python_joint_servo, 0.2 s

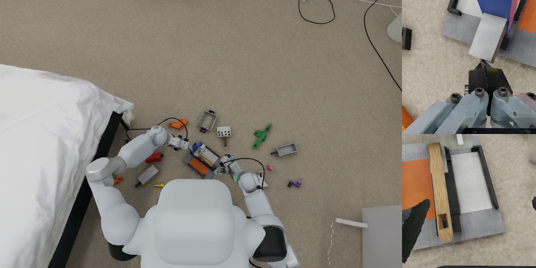R joints -76 69 17 95 -3 -21 -26, 388 -113 98, 55 46 -69, 64 -76 0, 100. L joints 13 -58 51 -65 3 -4 41, 477 71 71, 8 -49 -87, -92 30 -26, 0. Camera 43 -14 1495, 34 0 -94, 1 -100 0
right.servo_j([-1.321, 1.196, 0.291, 1.660, -0.059, -0.370, -0.451])
right.gripper.move(0.100)
left.servo_j([0.220, -1.009, 0.884, -1.126, 0.058, -0.068, 0.724])
left.gripper.move(0.000)

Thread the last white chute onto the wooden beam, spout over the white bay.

right.servo_j([-1.404, 1.189, 0.357, 1.690, -0.025, -0.356, -0.420])
right.gripper.move(0.101)
